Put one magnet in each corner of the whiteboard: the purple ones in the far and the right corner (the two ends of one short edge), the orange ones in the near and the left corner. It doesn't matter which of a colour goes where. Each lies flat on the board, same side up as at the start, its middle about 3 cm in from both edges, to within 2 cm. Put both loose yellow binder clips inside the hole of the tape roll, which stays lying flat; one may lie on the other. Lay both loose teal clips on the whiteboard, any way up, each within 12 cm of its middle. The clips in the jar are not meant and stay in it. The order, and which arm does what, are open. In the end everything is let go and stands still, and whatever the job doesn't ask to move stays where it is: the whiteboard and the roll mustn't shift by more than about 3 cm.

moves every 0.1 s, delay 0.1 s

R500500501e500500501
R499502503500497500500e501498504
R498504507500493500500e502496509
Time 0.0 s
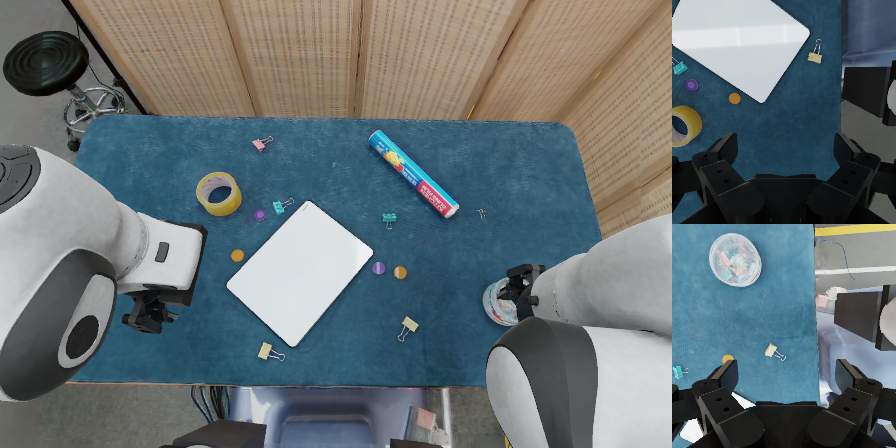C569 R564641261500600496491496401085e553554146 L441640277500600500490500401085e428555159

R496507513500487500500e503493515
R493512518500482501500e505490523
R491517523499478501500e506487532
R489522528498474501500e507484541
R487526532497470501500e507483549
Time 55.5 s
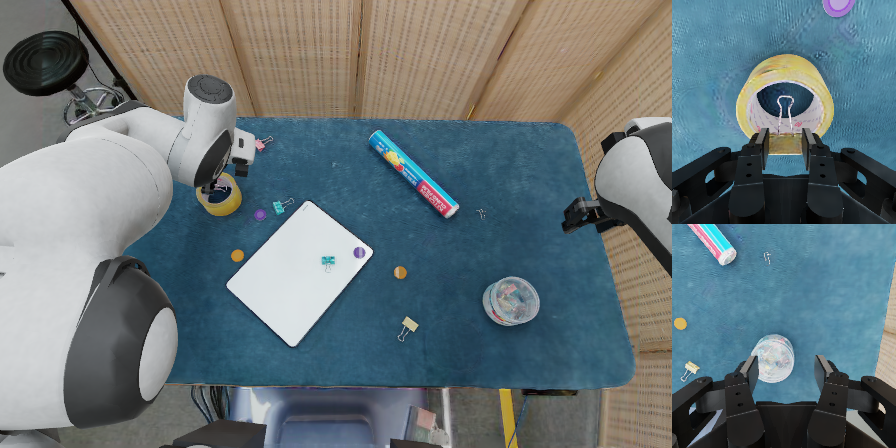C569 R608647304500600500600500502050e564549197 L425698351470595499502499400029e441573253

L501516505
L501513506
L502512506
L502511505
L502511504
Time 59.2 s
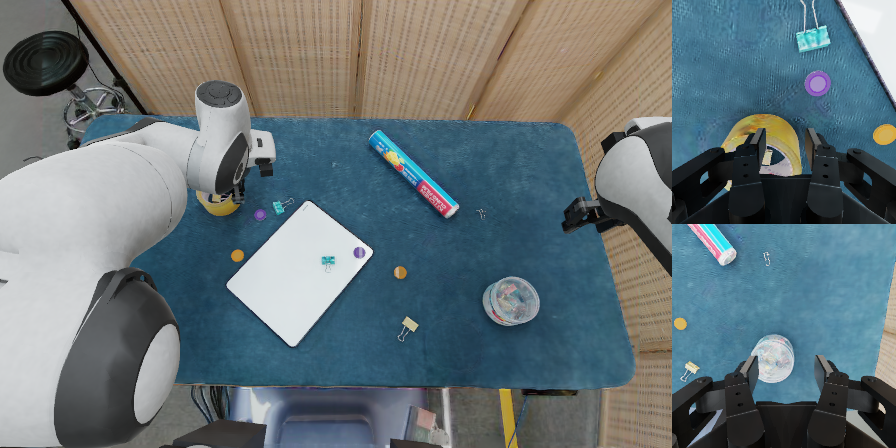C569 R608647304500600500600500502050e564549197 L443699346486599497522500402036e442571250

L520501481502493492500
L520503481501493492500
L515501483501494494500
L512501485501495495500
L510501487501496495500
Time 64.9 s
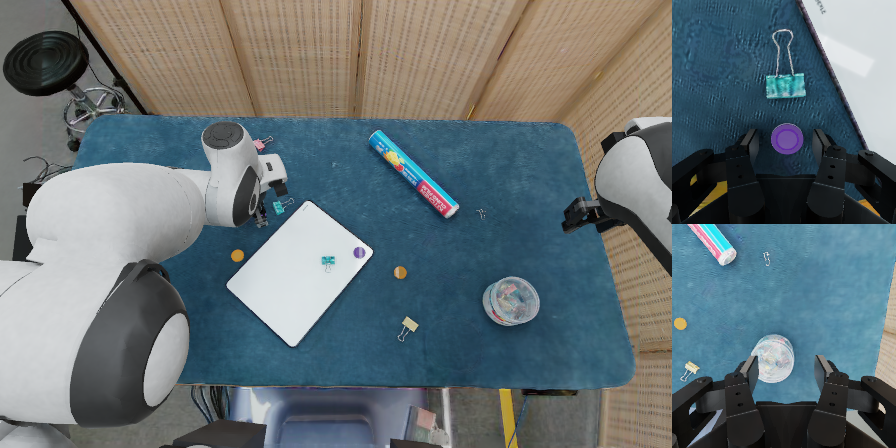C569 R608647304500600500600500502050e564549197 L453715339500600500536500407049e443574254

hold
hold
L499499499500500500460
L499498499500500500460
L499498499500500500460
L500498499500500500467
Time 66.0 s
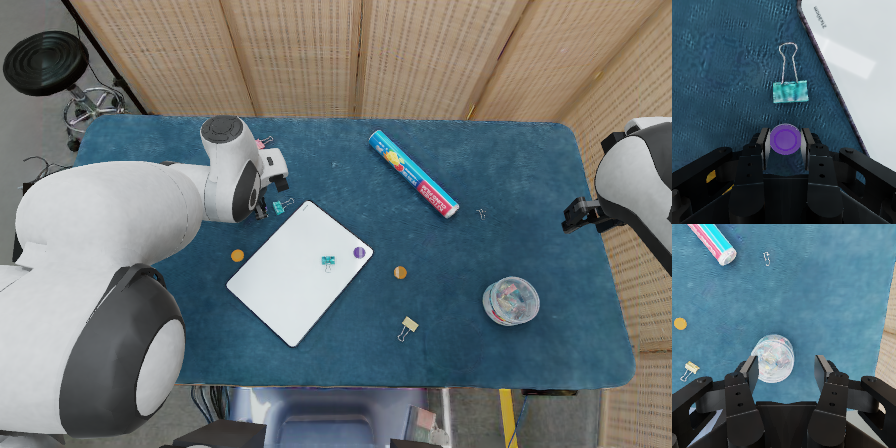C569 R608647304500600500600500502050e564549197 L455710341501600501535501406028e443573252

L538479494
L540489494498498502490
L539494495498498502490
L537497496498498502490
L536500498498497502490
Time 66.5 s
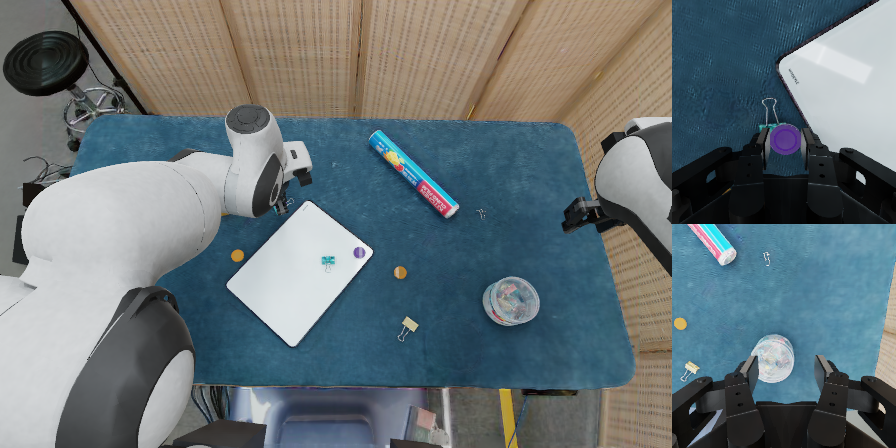C569 R608647304500600500600500502050e564549197 L469704341502600502533501406028e447570249

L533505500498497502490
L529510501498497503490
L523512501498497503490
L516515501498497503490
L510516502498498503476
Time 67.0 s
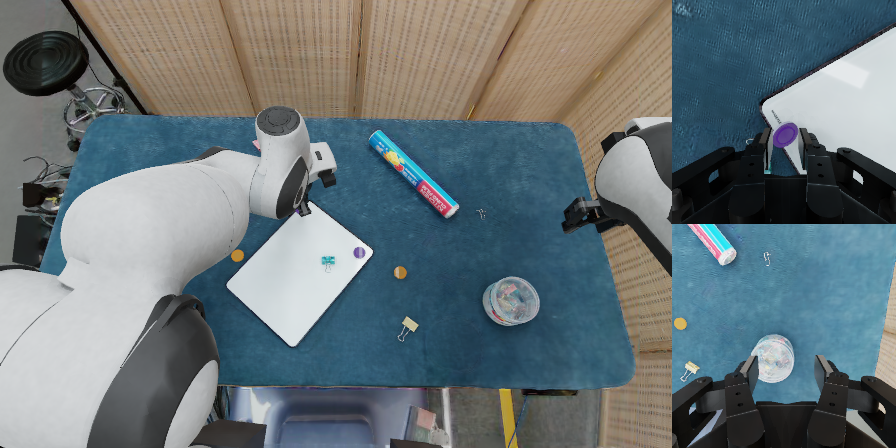C569 R608647304500600500600500502050e564549197 L481705340503600501534500406020e451572250

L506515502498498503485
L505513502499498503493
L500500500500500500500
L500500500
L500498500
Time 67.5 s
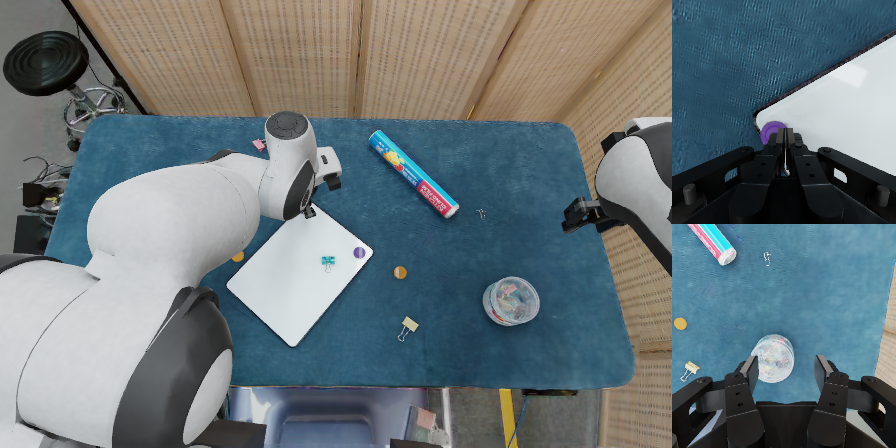C569 R608647304500600500600500502050e564549197 L482709340502600500534499406001e452575252

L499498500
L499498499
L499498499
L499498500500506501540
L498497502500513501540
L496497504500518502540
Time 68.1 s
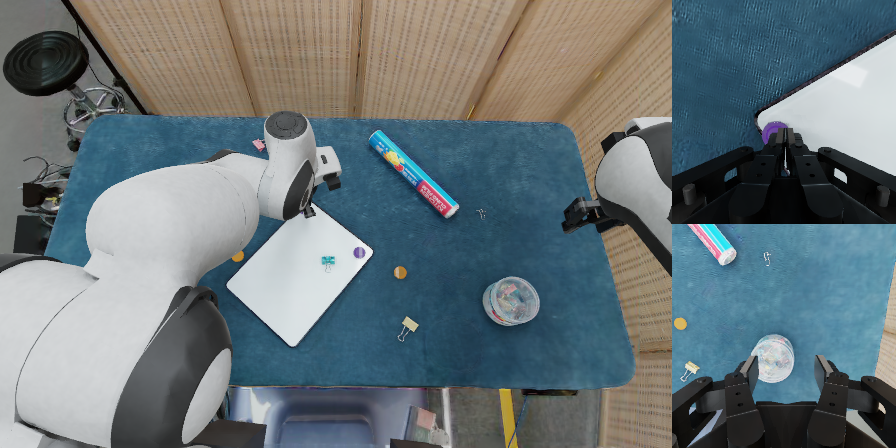C569 R608647304500600500600500502050e564549197 L482709341503600500531499405008e452575252

L495497505500520502535
L493497506500521503524
L492497506500521504513
L493498504499516505500
L494500502499510504500
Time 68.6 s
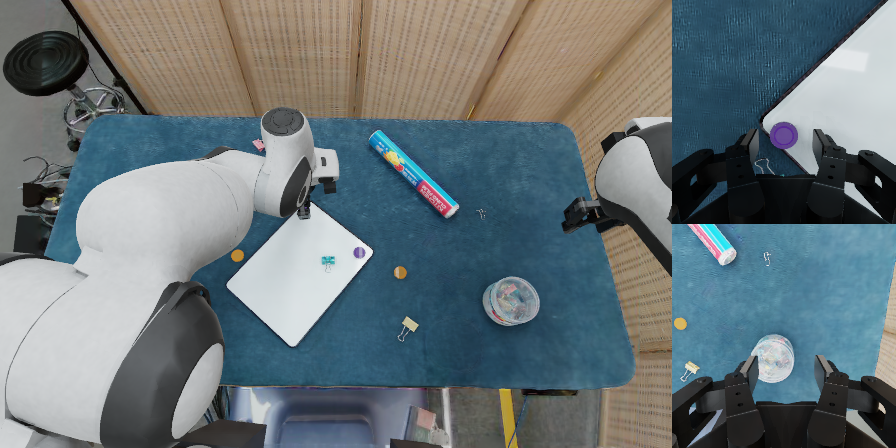C569 R608647304500600500600500502050e564549197 L482708342503600501508501400049e451575252

L496501501498505504500
L496501500499503504500
L496501500499502504500
L496502500499502504500
L497501501499501503500
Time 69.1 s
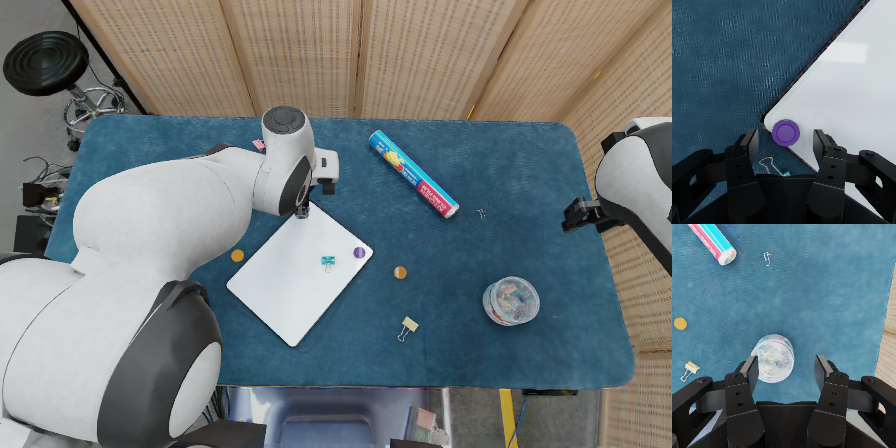C569 R608647304500600500600500502050e564549197 L481707343502600501502501400050e450575253

L498501501
L499501501
hold
hold
hold
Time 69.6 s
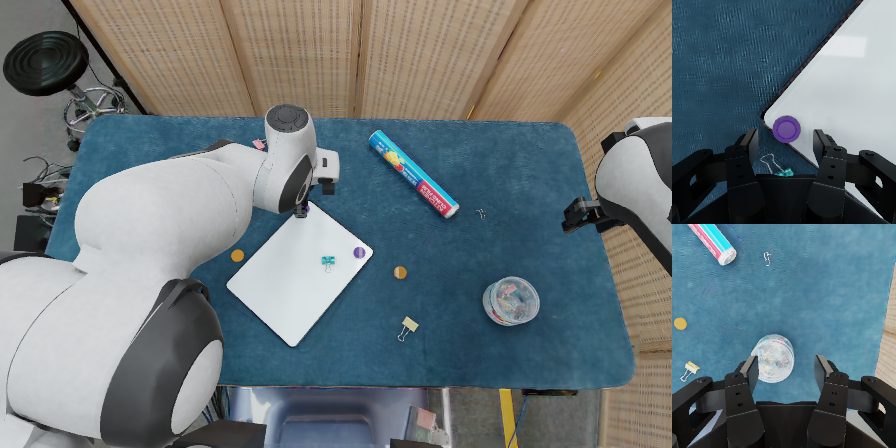C569 R608647304500600500600500502050e564549197 L481708343500600500501500400050e450575253

hold
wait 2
L500504500500502500500
L500508501500504500500
L500511501500506500500
L501512502500507500500
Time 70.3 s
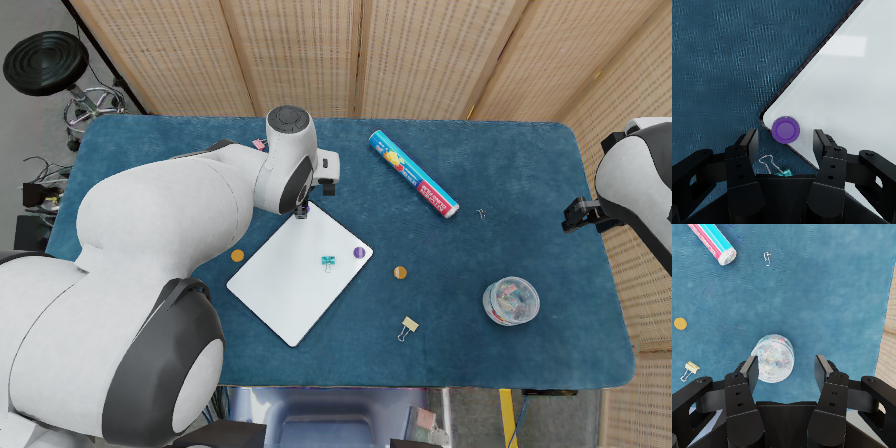C569 R608647304500600500600500502050e564549197 L481709343499600500501500400050e450576253

L501513503500508499500
L501511504501507499500
L500508504501506499500
L500506504501505499500
L500505503502504499500
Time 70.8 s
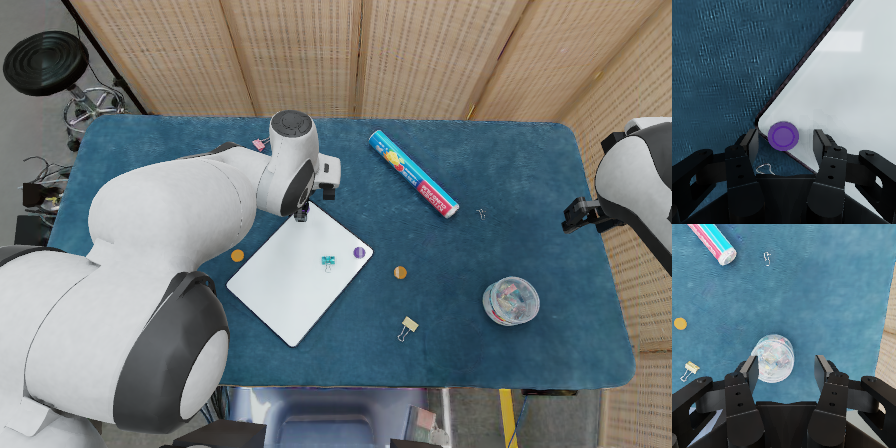C569 R608647304500600500600500502050e564549197 L481712342498600498496498400050e451578255

L500504502502504499500
L500503502502503498500
L500503502502503498500
L500502502502503498500
L500502502502503499500
L500502502502503499500
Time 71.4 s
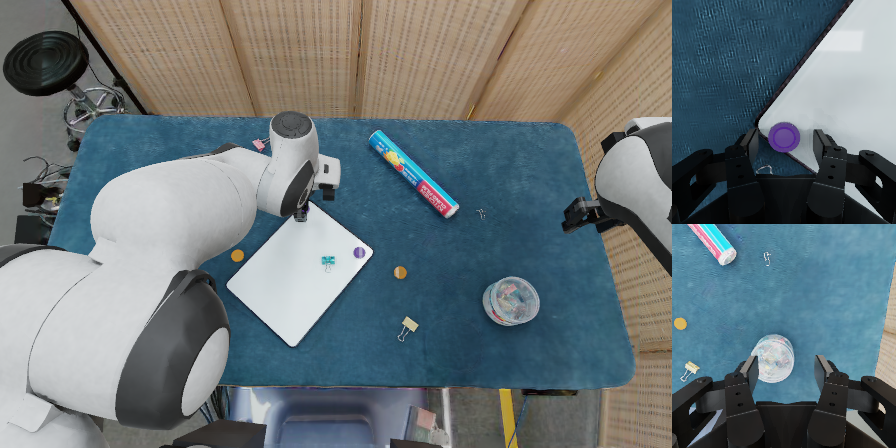C569 R608647304500600500600500502050e564549197 L481713342499600498496498400050e450579256

L500502501501503499500
hold
hold
hold
L500499498
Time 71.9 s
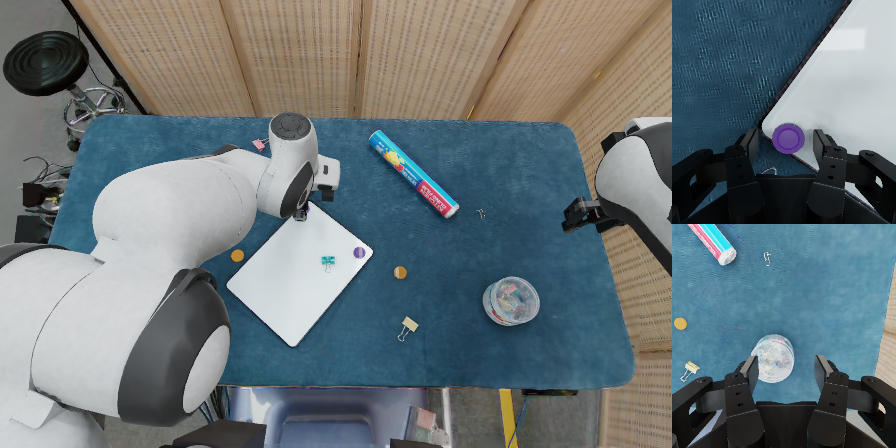C569 R608647304500600500600500502050e564549197 L481714343499600500492500400050e450579256

L500499498
L500499498
L500499498
L500499498
L500499498
L500499498
L501498499
L500498499
L500498499
L500498499
L500498499
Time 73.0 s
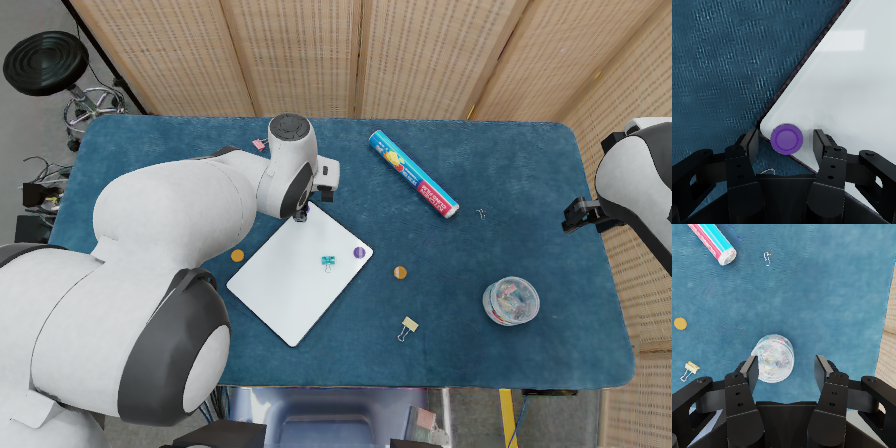C569 R608647304500600500600500502050e564549197 L481714343500600500493500400050e450579256

L500498499
L500498499
L500498499
L500498499
L500498499500500500460
L500498499500500500460
L500498499500500500460
L500498500500500500466
L502489499500498500472
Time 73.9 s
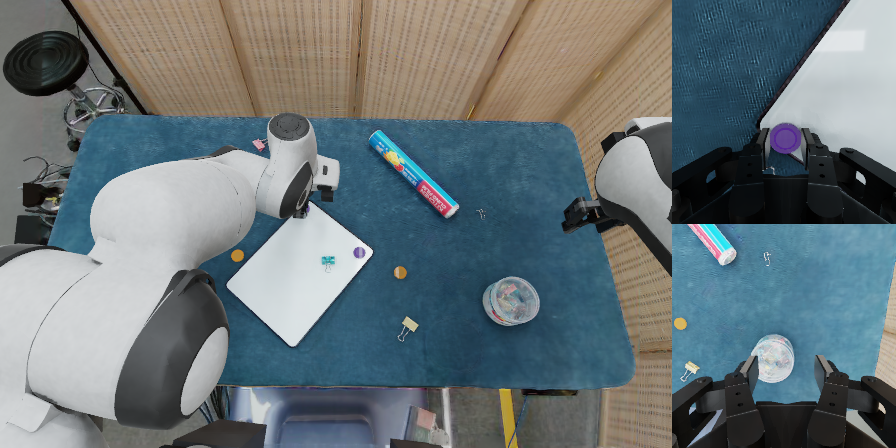C569 R608647304500600500600500502050e564549197 L481713343500600500493500400028e450578255

L504480498500495500472
L505480496500489500472
L505483494499483501490
L505493492498484502490
L504502493498488502490
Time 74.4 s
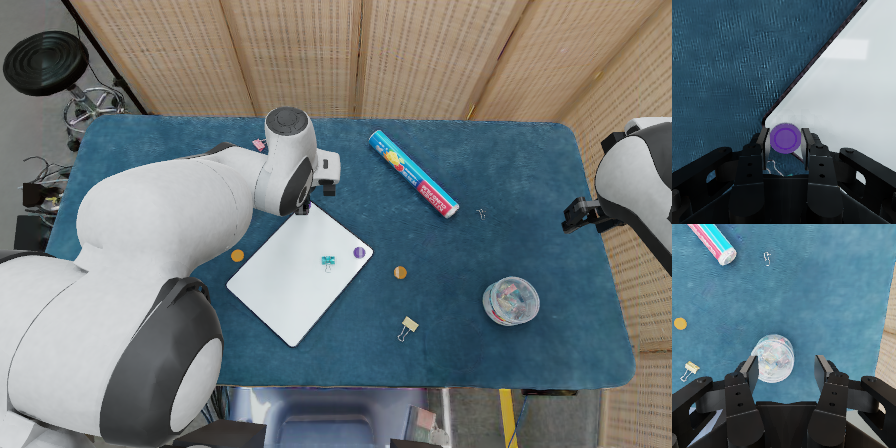C569 R608647304500600500600500502050e564549197 L482708343502600501501501400028e450576253

L504509494498492502490
L503512495499494502490
L503513497499495502490
L502511500500496502490
L502511502500497501490
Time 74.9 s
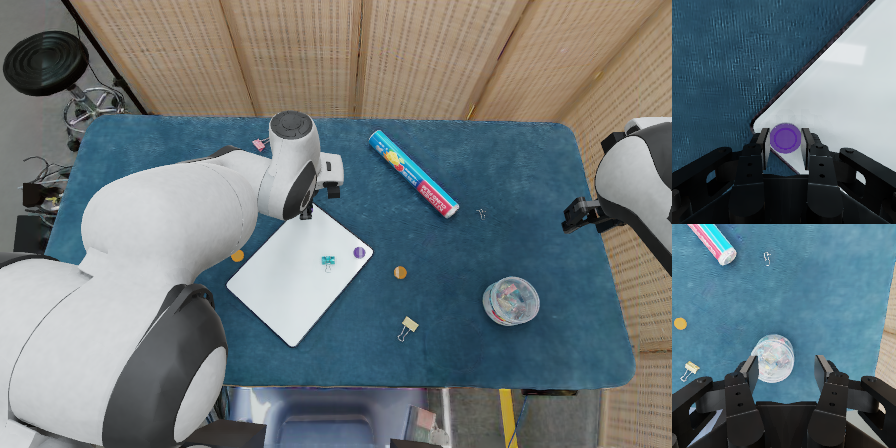C569 R608647304500600500600500502050e564549197 L483709340501600499508499400028e451575252

L502512504500497501490
L502511505501497501490
L502511506501497501490
L502511506501497501490
L502510506500497501490
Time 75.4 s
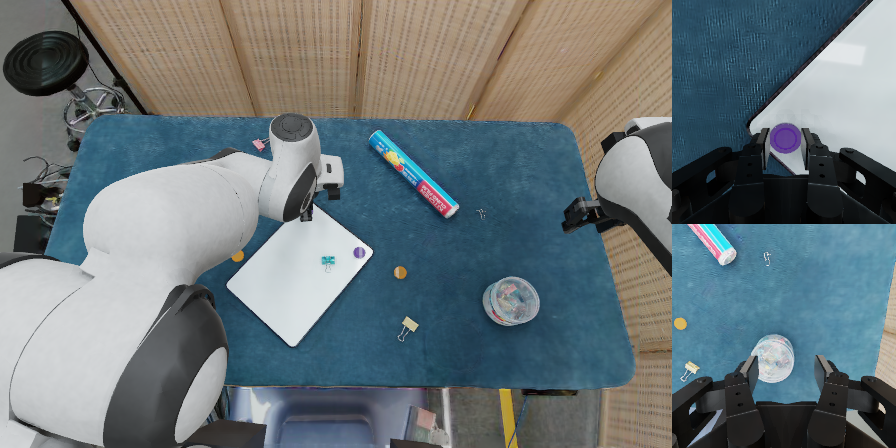C569 R608647304500600500600500502050e564549197 L483709339501600499508499400028e451575252

L502510506500497501490
L502510506500497501490
L502509506
L503507507
L503504507
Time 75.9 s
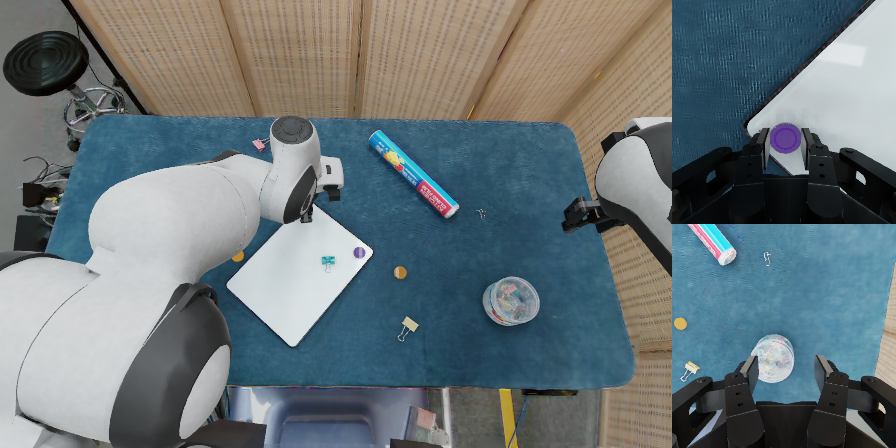C569 R608647304500600500600500502050e564549197 L483711339500600499510499401028e452576253

L503501506
L501499504
L499498502
L498498499
L498499498
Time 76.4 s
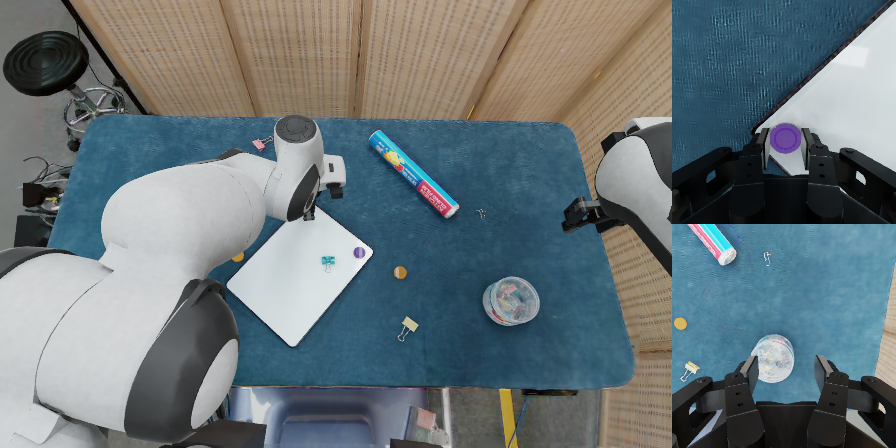C569 R608647304500600500600500502050e564549197 L484712341500600500511500401028e453578254

L499499497
L499499497
L499499497
L499499497
L499499498
L499499498
L499498499
L500498499
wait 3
L500498499500501500526
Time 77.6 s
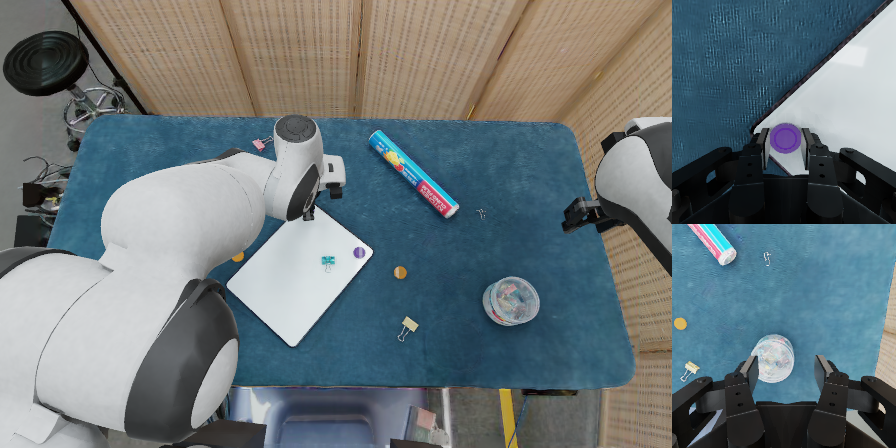C569 R608647304500600500600500502050e564549197 L484712341500600499511499401028e453578254

L500498499500501500526
L499497499500501500526
L499497499500501500520
L494484500500501500508
L488472501
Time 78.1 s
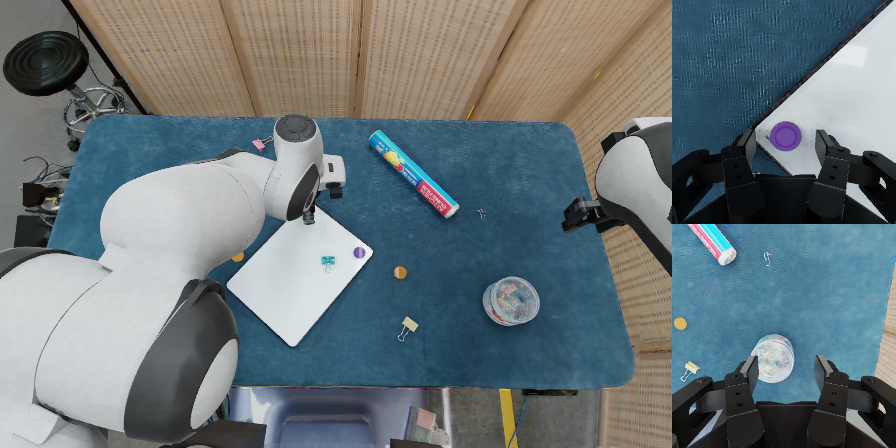C569 R608647304500600500600500502050e564549197 L484712341500600499511499401054e453577254

L477472503500494500500
L467477504501488500500
L462489503501484500500
L465499500500482500500
L472505497499483499500
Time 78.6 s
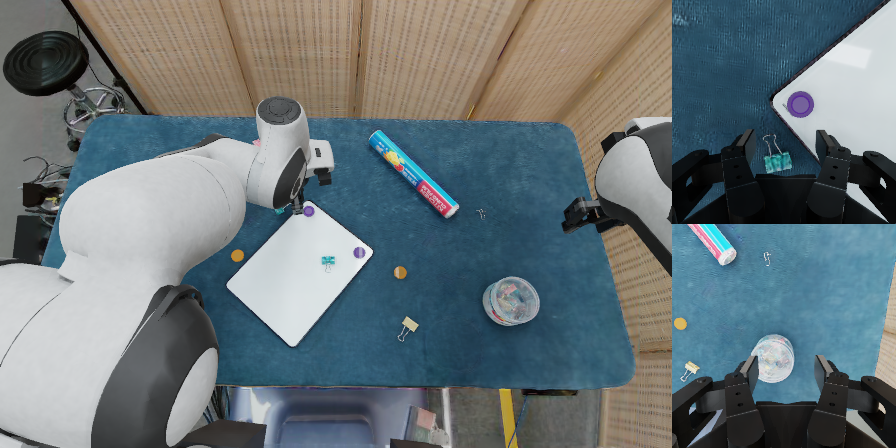C569 R608647304500600500600500502050e564549197 L476703344499600500519501402054e450573251

L484506496499487499500
L489506497500489498500
L492505497500490498500
L492505498500490497500
L491506499500490497500
